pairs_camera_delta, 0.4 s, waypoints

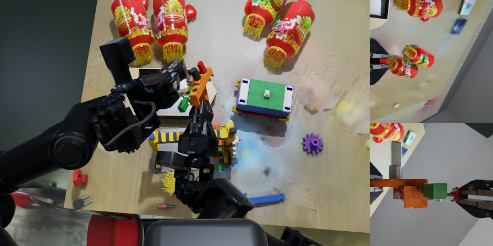R 42 -42 898, 11 -98 18, 82 -1 -57, 10. L -13 -116 784, 46 -56 68, 82 -1 -57, 9. Camera 1162, 0 -24 -97

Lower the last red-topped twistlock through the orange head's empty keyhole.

R: grip=-10 | L: position x=+6 y=+8 z=+6 rotation rx=+0.1 ry=+0.1 rz=+0.4 grip=-9
